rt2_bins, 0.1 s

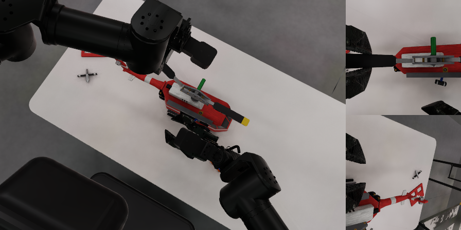R 368 -2 199, 16 75 -64, 97 1 25, 35. L 494 100 288, 0 8 -100, -100 0 0, 24. Camera 168 -121 1179, 23 13 -97, 49 -87 0

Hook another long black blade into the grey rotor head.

0 128 128 128 128 128 128 161 127 128 127 126 129 129 255
